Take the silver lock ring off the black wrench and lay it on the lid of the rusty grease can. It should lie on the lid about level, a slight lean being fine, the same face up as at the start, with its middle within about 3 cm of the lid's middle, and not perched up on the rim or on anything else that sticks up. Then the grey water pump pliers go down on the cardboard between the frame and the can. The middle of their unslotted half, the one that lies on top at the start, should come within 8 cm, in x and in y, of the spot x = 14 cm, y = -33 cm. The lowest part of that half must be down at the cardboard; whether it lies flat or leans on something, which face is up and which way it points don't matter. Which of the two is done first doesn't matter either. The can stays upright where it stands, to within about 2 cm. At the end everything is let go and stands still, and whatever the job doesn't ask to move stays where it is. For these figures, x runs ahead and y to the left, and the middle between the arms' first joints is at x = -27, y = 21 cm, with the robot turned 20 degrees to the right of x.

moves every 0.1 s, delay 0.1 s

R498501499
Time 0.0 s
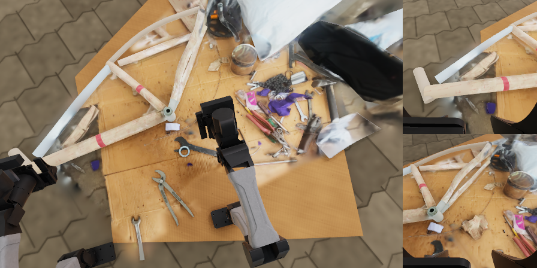C576 R510703313479565573596500527072 L363709272480569569596500528073

R491506496499499500500
R481512492497498501500
R469521485495497501500
R461532478492497501500
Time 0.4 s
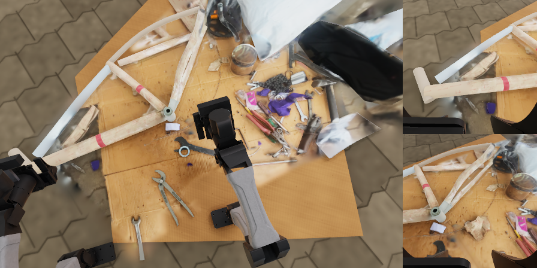C576 R506703313477565573595500530072 L363709272480569569596500528073

R457543469490498500500
R455549462489499499500
R455553456489499498500
R457554451490500497500
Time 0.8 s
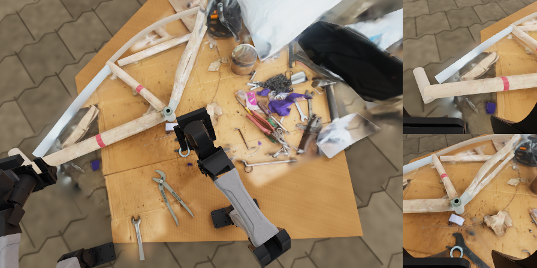C576 R489711303470569566592503538072 L363709272480569569596500528073

R461555445491500496500
R466556441493500495500
R473556439494500495500
R481554439496501495500
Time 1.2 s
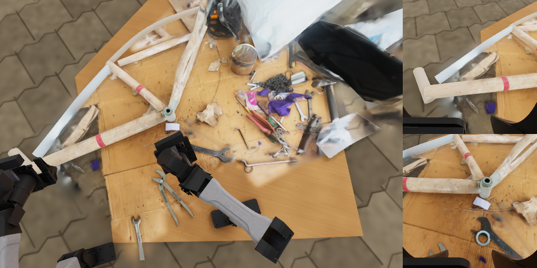C576 R473725284466573559588504546072 L363709272480569569596500528073

R489551441498501495500
R495547445500501495500
R501543450502501496500
R506539457503501497500
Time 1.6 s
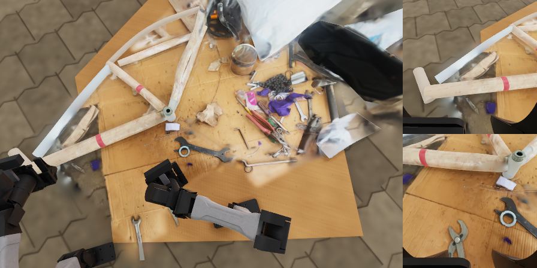C576 R465737263463574556585502553072 L363709272480569569596500528073

R509534464503501498500
R511529472504501498500
R511525480503501498500
R511521489503502497500
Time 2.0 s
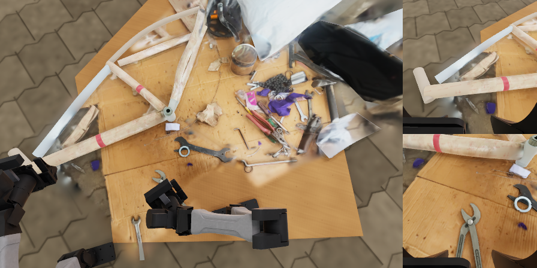C576 R465744250460572556582502557072 L363709272480569569596500528073

R511517496502503497500
R511515499501502496500
R511514500501502496500
R510514500500501496500
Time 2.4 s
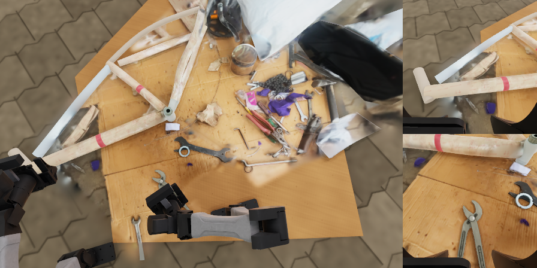C576 R465745248460571558583502556072 L363709272480569569596500528073

R510514499500501495500
R510515499500500495500
R509512499500500496500
R506508500
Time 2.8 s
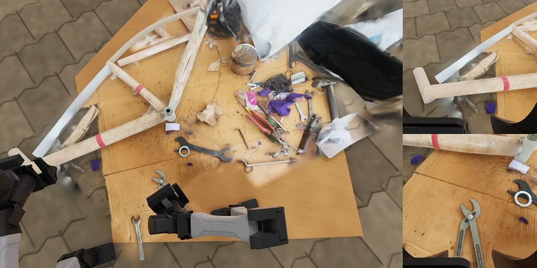C576 R467747248462571558583500555072 L363709272480569569596500528073

R502503499
hold
hold
hold
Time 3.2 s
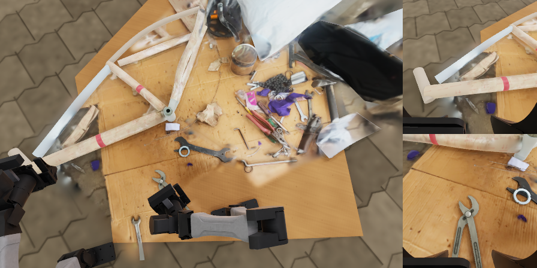C576 R468748248462572558583499555072 L363709272480569569596500528073

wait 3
R494506505
R488512510
R492512509
R497514509500499496500
R497514507500498497500
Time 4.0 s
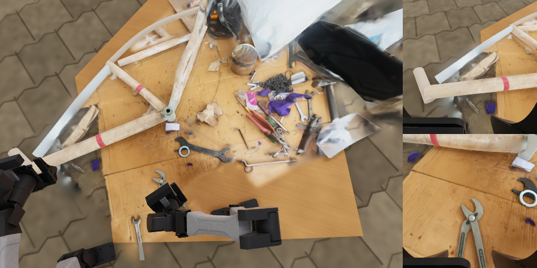C576 R464751249461571559584500555072 L363709272480569569596500528073

R496515507
R500511505499498497500
R502509503
R501508502
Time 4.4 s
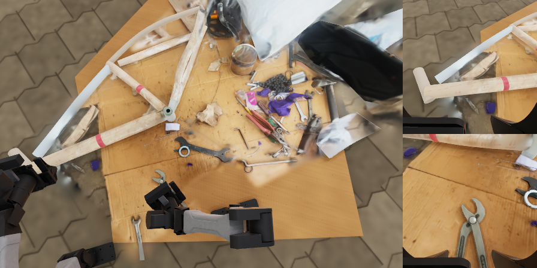C576 R463755251462571559583499556072 L363709272480569569596500528073

R501510502
R501508502
R501508502
R501508502
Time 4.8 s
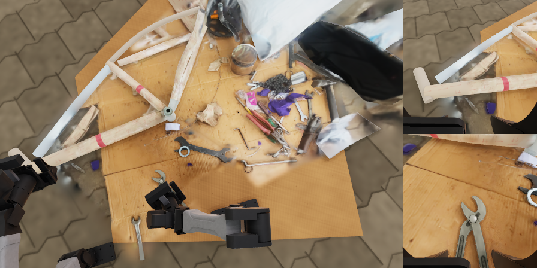C576 R463758251462571559583498556072 L363709272480569569596500528073

R502508502
R502505502
R501503502
R500501502
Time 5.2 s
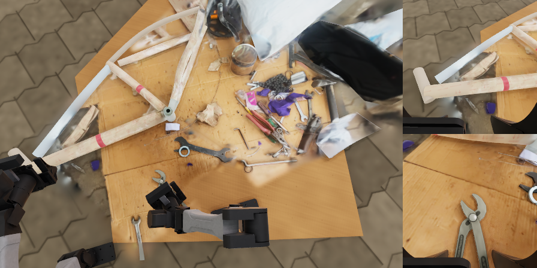C576 R463760251462571559583498556072 L363709272480569569596500528073

R500501502
R500501502
R500501502
hold
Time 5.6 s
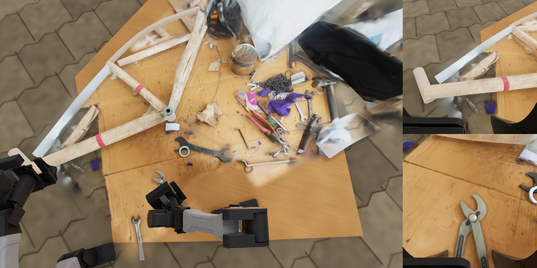C576 R463760251462572559583498556072 L363709272480569569596500528073

hold
hold
hold
hold
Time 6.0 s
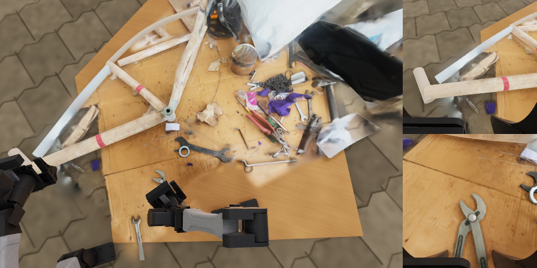C576 R463760251462572558582498557072 L363709272480569570596500528073

R499499500500501501460
R499499500500501501460
R499499501500501501460
R500499501501501500462
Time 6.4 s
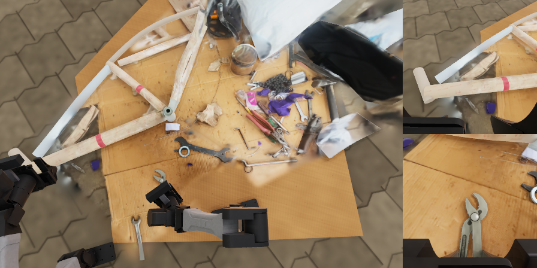C576 R463760251462573557582499557036 L363709272480569570596500528073

R501499502501501500467
R501499502501501500467
R501499502501501500467
R501487502
R501475502
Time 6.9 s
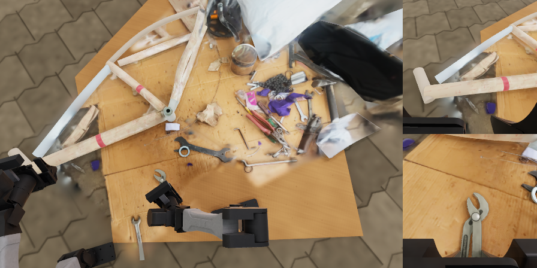C576 R463760251462573557582499557033 L363709272480569570596500528073

R498460502
R488446501501500506490
R478449501501500511490
R476461502501500513490
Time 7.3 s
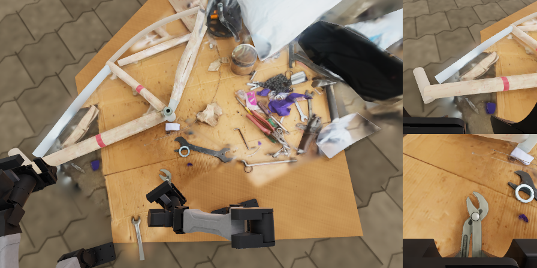C576 R468754251469576557582491556033 L363709272480569570596500528073

R484476502501500510490
R489483501501500507490
R490483501501500507490
R490483501501500507490
